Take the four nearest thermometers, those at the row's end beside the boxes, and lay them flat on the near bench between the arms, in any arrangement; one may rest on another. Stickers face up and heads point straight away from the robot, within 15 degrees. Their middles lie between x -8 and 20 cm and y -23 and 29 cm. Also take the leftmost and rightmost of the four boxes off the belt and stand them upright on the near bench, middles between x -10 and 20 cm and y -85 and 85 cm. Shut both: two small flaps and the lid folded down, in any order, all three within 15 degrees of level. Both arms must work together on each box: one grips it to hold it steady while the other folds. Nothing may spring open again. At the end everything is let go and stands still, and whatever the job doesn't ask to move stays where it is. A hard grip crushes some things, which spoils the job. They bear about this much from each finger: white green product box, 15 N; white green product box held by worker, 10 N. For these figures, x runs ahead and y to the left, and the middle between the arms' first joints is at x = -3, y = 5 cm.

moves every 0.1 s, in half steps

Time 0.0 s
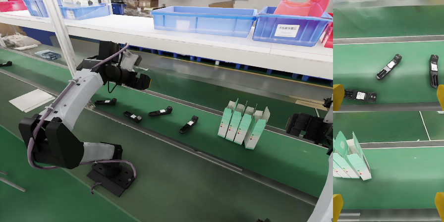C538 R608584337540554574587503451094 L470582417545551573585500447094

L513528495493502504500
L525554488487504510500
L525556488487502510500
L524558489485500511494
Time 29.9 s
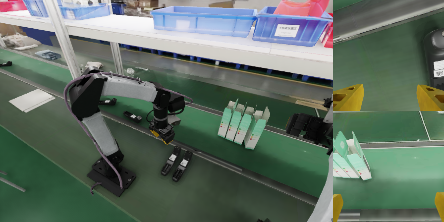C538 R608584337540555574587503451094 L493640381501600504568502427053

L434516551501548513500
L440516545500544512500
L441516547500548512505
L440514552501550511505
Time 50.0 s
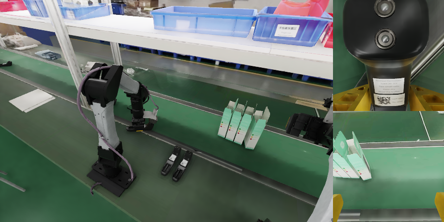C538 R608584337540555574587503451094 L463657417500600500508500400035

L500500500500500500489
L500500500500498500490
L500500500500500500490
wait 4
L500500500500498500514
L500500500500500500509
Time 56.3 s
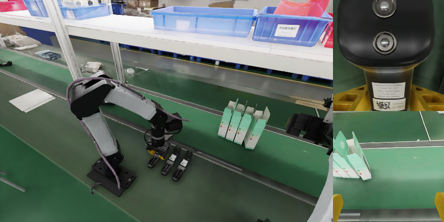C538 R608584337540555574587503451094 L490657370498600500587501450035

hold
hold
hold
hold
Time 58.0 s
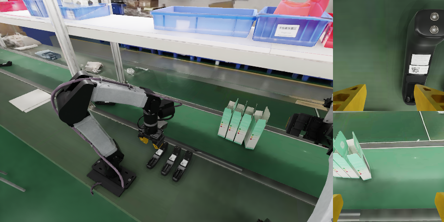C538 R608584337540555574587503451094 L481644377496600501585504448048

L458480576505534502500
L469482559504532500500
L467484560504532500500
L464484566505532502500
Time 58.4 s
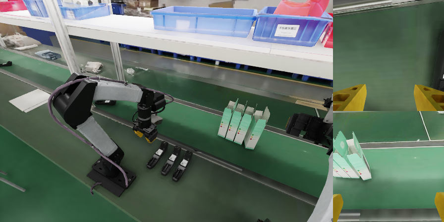C538 R608584337540555574587503451094 L474644385495600502580506441048

L453484576506532503500
L467486564505530502500
L469486568507532501506
L462488572505532502506
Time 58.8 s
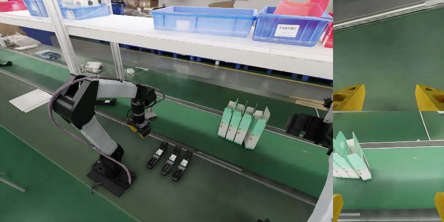C538 R608584337540555574587503451094 L465643395493600505574508433052

L454488581506532503500
L466488567504530503500
L466490567504532503500
L460490573504532503500
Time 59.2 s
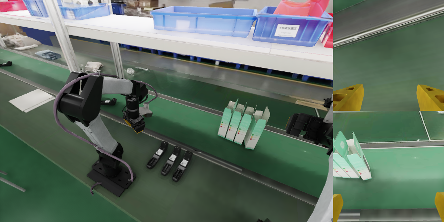C538 R608584337540555574587503451094 L458644404492599507566511426053

L450490583505532504500
L462490567504528503500
L462490567504528503500
L457490575504530503500
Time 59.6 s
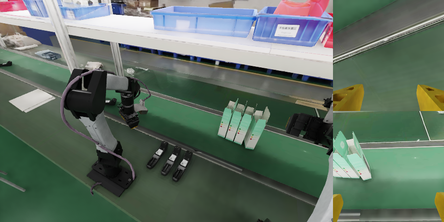C538 R608584337540555574587503451094 L451644411491599509559513420053

L449490586506530503500
L460490568504526503500
L459492566504528503505
L454492574504528503505
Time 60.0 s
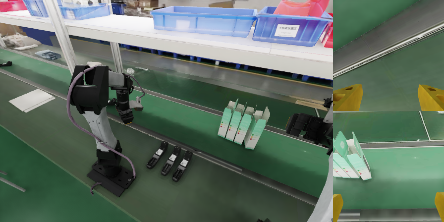C538 R608584337540555574587503451094 L442644422489599512550516415057

L446492583505530502500
L460492568504526503500
L460494568504526503500
L454494574505528502500
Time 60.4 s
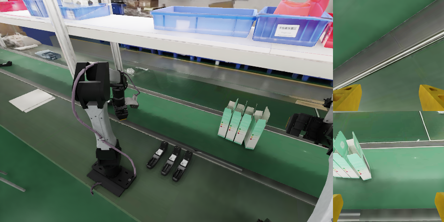C538 R608584337540555574587503451094 L435643431488598515541519411058

L444496584505528502500
L457494567504524500500
L460496568503526498500
L456496573503528498500
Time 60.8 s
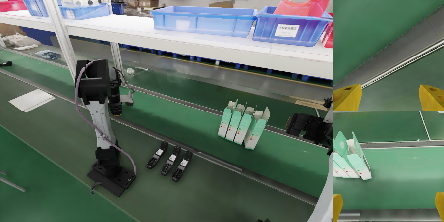C538 R608584337540555574587503451094 L426643441486598517532521407058

L446498583506528499500
L459500566503524498500
L460498568505526497506
L457498575505526497506
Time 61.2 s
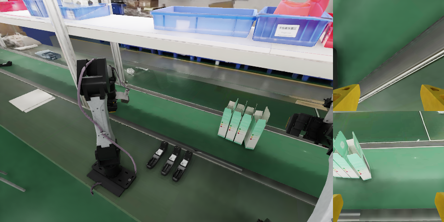C538 R608584337540555574587503451094 L419643449486597520523522405061

L446500580506528499500
L458504560503524498500
L460504559501526497500
L456502568503526498500
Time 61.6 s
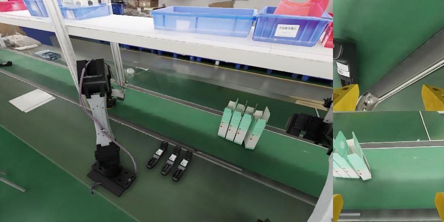C538 R608584337540555574587503451094 L411643460486596523512525404063

L447504578505526497500
L457506558503524496500
L464508550503522496500
L469506547503522496500
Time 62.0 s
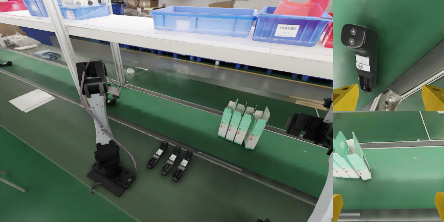C538 R608584337540555574587503451094 L403643469486596526504526404063

L471506546503518496500
L473508538503516496500
L479508532503514496500
L483508528502512495500
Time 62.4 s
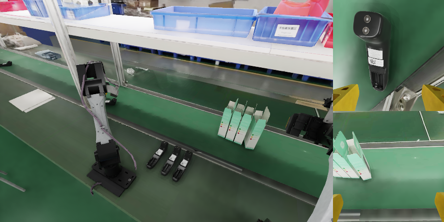C538 R608584337540555574587503451094 L400643474487595527498527404063

L484508525502512495500
L484510525502510495500
L485512522502510495500
L485512522502510495500
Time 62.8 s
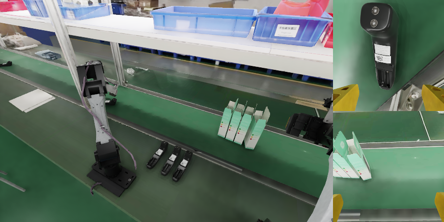C538 R608584337540555574587503451094 L398643476487595528494527404063

L487512518501508493500
L490510515501506493500
L494510510501506493500
L496510509501504493500
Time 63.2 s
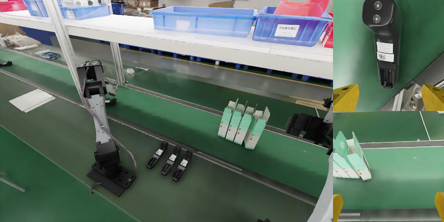C538 R608584337540555574587503451094 L397643477487595528493527404063

L496510509501504493500
L496512509502504492500
L497512506502504495500
L499508503
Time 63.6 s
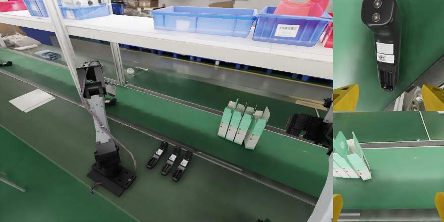C538 R608584337540555574587503451094 L396644478490596528493527404063

L500502504
L500498504
L499498503
hold
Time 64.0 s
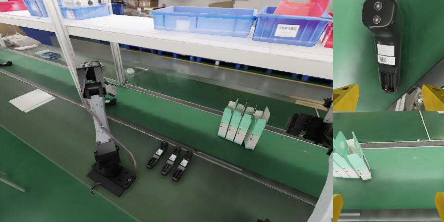C538 R608584337540555574587503451094 L397644478491595528492528404063

hold
hold
hold
L503498501495502498495
L504496503488504495495
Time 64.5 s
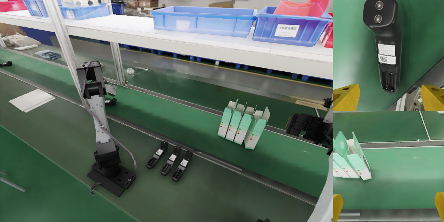C538 R608584337540555574587503451094 L397644478492596527492526404060

L502518512491504496500
L500538521
L503550517
L503542514
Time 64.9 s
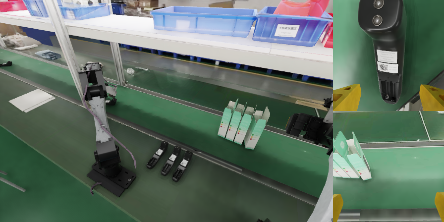C538 R608584337540555574587503451094 L396650480493597524491523403059

L504530511
L503522510
L502520508
L505524504
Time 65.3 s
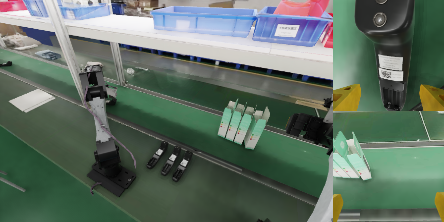C538 R608584337540555574587503451094 L395652482492596525491525403059

L505528502
L505528502
L504526500
L505524497
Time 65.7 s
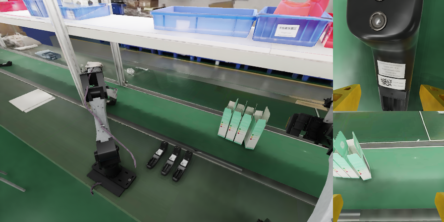C538 R608584337540555574587503451094 L395655483492596525491525403059

L505518497
L507514496497500499484
L509514495497500499484
L508514493495500498493
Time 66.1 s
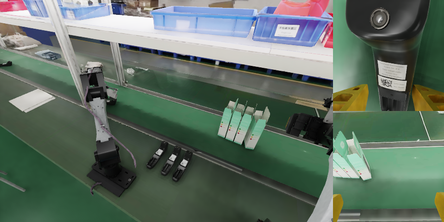C538 R608584337540555574587503451094 L395655484492596526491526404044

L509516491495500498500
L507514492
L506514490
L504512491495500498480
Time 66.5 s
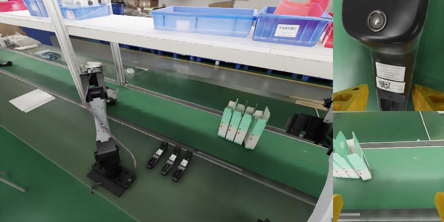C538 R608584337540555574587503451094 L395656483492596526491525404039

L505510493495500498480
L504506495497500499490
L502506499498500501490
L503506496497500499490
L503506496
L503506496
L502504499
L502504499
L502504499
L502504499
L502504499
L502504499
L502504499
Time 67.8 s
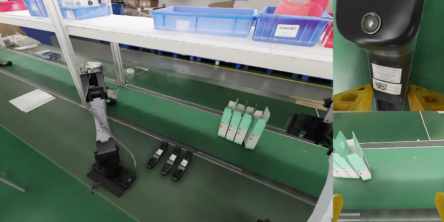C538 R608584337540555574587503451094 L395656483492596525491525403034

L502504499
L502504499
L502504499
L502504499
L502504499500500500519
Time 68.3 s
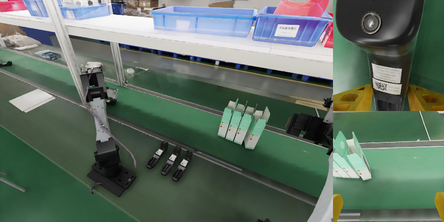C538 R608584337540555574587503451094 L395656483493597525491524403037

L502504499500500500519
L502502499500500500512
L500492500
L501492502
L499490503
L519490501497502499500
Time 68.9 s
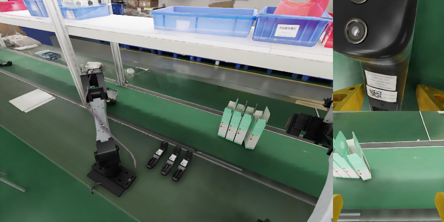C538 R608584337540555574587503451094 L395658482493597523491522403052

L535488501492504498500
L544486505492504498500
L537484513499504498500
L528484514
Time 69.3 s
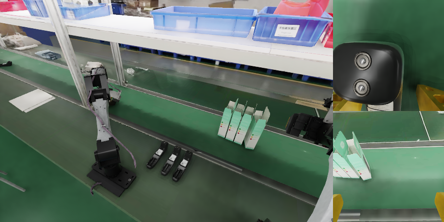C538 R608584337540555574587503451094 L402659481496599515489515402052

L521486513504500500500
L521486509
L521488509503500498500
L523488508
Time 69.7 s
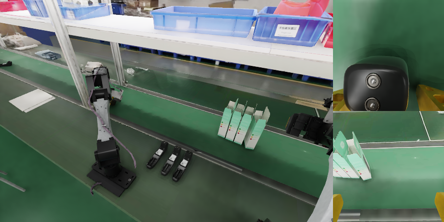C538 R608584337540555574587503451094 L404659481496599515488514402052

L523488508501500497500
L522490506
L516488512
L510488513506498499500
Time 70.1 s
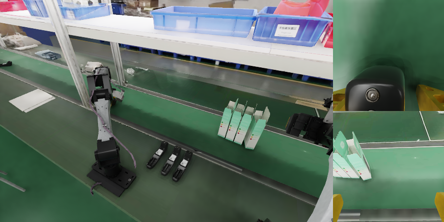C538 R608584337540555574587503451094 L406659480496599512488512401052

L507488512506498499493
L507488512506500499493
L507488512508500498500
L505488513508500498500
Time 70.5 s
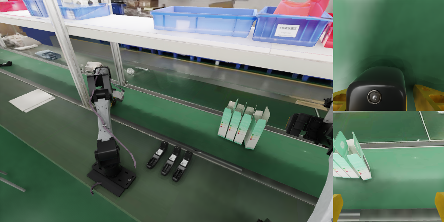C538 R608584337540555574587503451094 L406659480496599512488512401046

L508488509
L508488509
L504488507504500500479
L497490502503500501479
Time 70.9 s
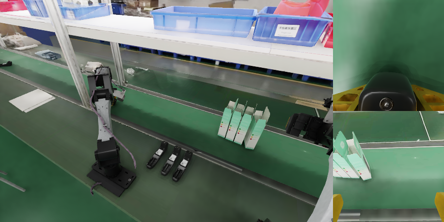C538 R608584337540555574587503451094 L408659481498599514488513402035

L493490499501498502490
L493490499501498502490
L493490499501498502490
L493490499
L493490499
L493490499
L496490500
L497490502
L497490502
L497490502
L497490504
L497492504
L497492504
L497492504
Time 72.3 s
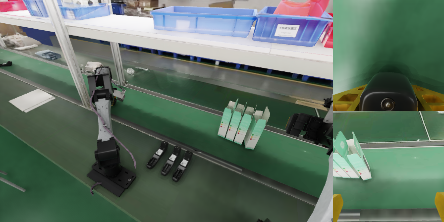C538 R608584337540555574587503451094 L408659481498599514488513402035

L497492504
L499492503
R501512502499504510492 L513468495
R502524503496508518492 L528442484
R502526503497512523500 L534432479
R504532507497514527500 L547450458499492498490
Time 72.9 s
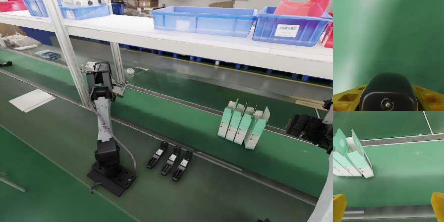C538 R608586337538558572585509448087 L410649480496599517489516402035

R506534506495516528500 L559482437494482497490
R506536506496516530500 L562508422491474496490
R505524504497514523500 L545514441491478496490
R505522504497514523500 L542514440492476498490
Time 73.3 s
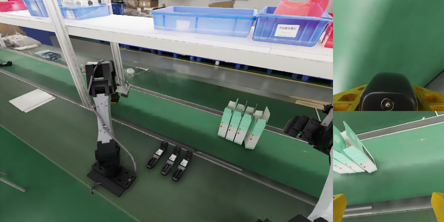C538 R608592338533565568580519443087 L418646471496599515499515401035

R503524505497514523500 L544516434492472498490
R506526506496516525500 L553516418492468498490
R505518504497512520500 L545512438494476497490
R505516504497514520500 L544512436494474497490
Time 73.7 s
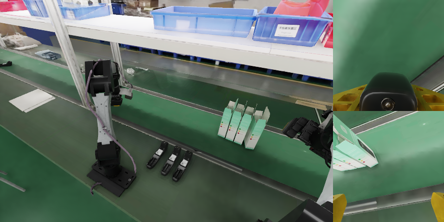C538 R609597339529571564574527438087 L424646462495599512511513401035

R505516504498514522500 L543516430492472498490
R506522506498516524500 L552520416490468499490
R506514506499514519500 L542518435495474498490
R504514507500512521500 L542516435495474498490
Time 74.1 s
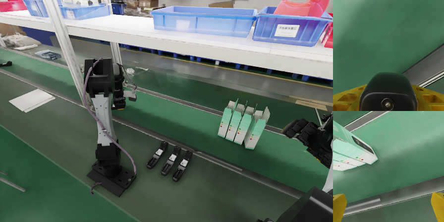C538 R609602339525576561565533432087 L432645451494599511525512404035

R504518507498514524500 L542518428492472498490
R503524510498514529500 L551520414490468499490
R503514510501512522500 L541518434493474499490
R501510511501512522500 L539518435495472498490
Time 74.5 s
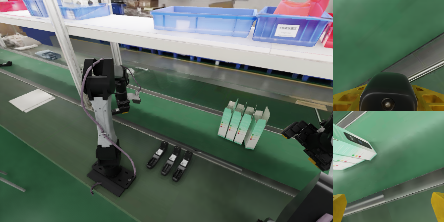C538 R609607340519580557557538427087 L438645441494599508537510408035

R503512510502512524500 L540520427493470499490
R504518511500514528500 L548522414490468499490
R503512510501512522500 L538520433492474498490
R502510512501512522500 L537520431492472498490
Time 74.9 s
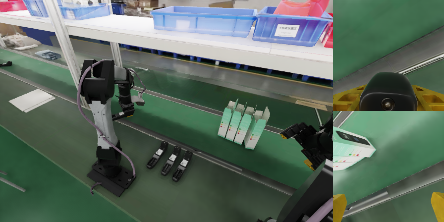C538 R610611341512583554547543423086 L445644432494600507549509413035

R505510513502514524500 L538522421490470499490
R506516515500514528500 L548522409488468500490
R504512511499512523500 L535520428488474500490
R503510514501512522500 L534522426488472500490
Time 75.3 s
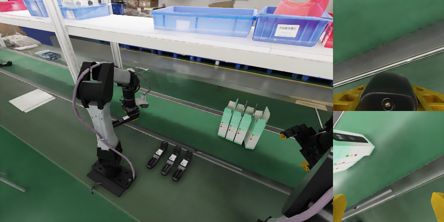C538 R610614343505586552537546419086 L452644423495600506560508420035

R504508516502514524500 L536524418488468500490
R505514518500516530500 L546524406488466500490
R505510513500512525500 L533522424488472500490
R504508516502512524500 L531522425488470500490
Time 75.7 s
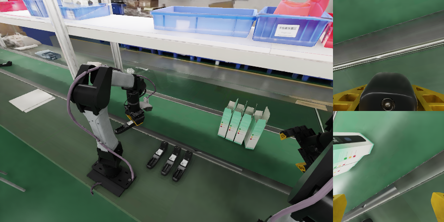C538 R610618344498587550526549416086 L459644413495600505570507428035

R505508518502512524500 L536524418486468499490
R506512522500514528500 L545524404486466499490
R504508516499512523500 L533522424487470498490
R505508518500514525500 L530522423487470498490
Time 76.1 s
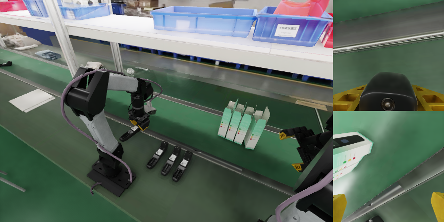C538 R611620347490587548515549414086 L466644404496600503578505438035

R506506519500514525500 L534524417487470501490
R508512523500516530500 L542524403484470500490
R505508518500512525500 L529522422487472501490
R505508520501514527500 L524536425488478502490
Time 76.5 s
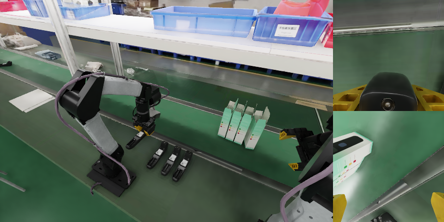C538 R612623349483586547504549413086 L473644393498600501584502446035

R506508527500516530500 L525550422489484504490
R507510528499516531500 L524556420487490505490
R506516531497518536500 L512556443489490504490
R509516536497522540500 L498556464491492505490
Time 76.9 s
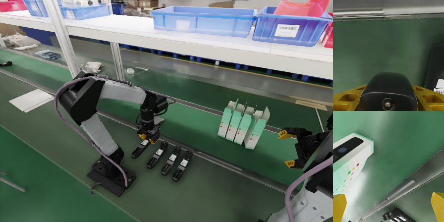C538 R612626353474584547490546412086 L479649385499600500586501449035

R510516543496524546500 L487552473490494506490
R509516545496526550500 L483548473489498509490
R511514549498526549500 L484546475487500510490
R510510551498526549500 L484546475489500509490
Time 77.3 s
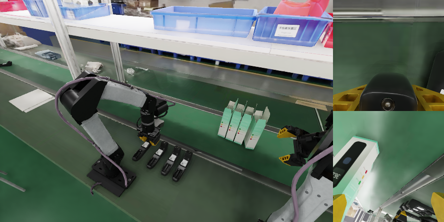C538 R614630359462580547473539412086 L479652385500600501587500451035

R509508552498526549500 L484542475489500509490
R511508556498528549500 L483536473487500510490
R509508557497526552500 L483532473487502510514
R507506558495526553500 L484530475489502509513
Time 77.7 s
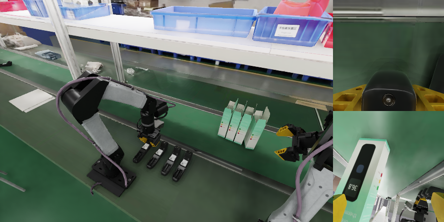C538 R617632367449570550452525416086 L479653385500600501587501451043

R506506556497526552500 L484504475489502509509
R506506552497524548500 L484484475489502509500
R503502542497520540500 L489474481492502507500
R501500534498516533500 L507462501
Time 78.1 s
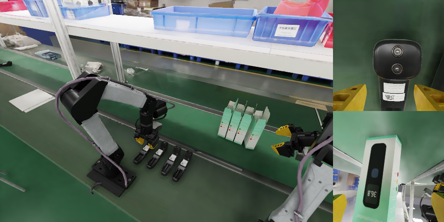C538 R619634374442561555439512422086 L476651382495600496587503451047

R498498529500512528500 L515458506
R497500527499510523500 L512462505
R497502523500508521500 L509468504
R496502521499506519500 L509474504
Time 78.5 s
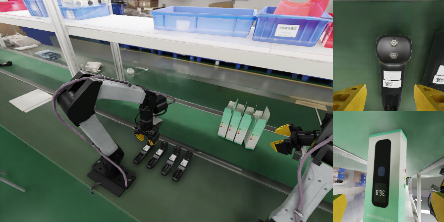C538 R619634376440557557435506425086 L476646382495600496587502451047

R497504520501504518500 L508476502
R496504518500504516500 L508476502
R496506518500504516500 L508476502
R495504516500504516500 L509478504
